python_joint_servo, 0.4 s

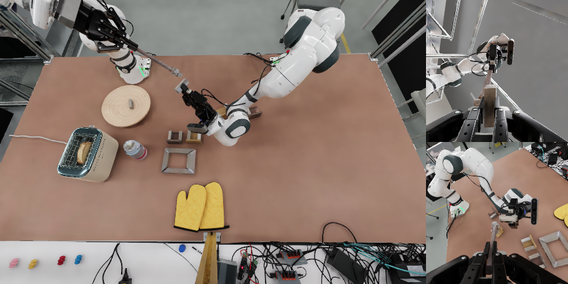R joints 60 -38 -30 -124 22 113 -40, 363 -228 547, -3 71 -70, 92 -25 -30, 8. L joints -21 55 -25 -86 -110 72 48, 409 -94 406, -34 -58 74, 38 64 67, 17. Camera 828 28 931, -35 -1 -94, 0 100 -1
right.servo_j([1.049, -0.660, -0.522, -2.168, 0.392, 1.979, -0.703])
right.gripper.move(0.008)
left.servo_j([-0.374, 0.967, -0.434, -1.503, -1.928, 1.255, 0.839])
left.gripper.move(0.017)

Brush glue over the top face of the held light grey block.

right.servo_j([1.113, -0.612, -0.614, -2.103, 0.462, 1.928, -0.773])
right.gripper.move(0.000)
left.gripper.move(0.000)
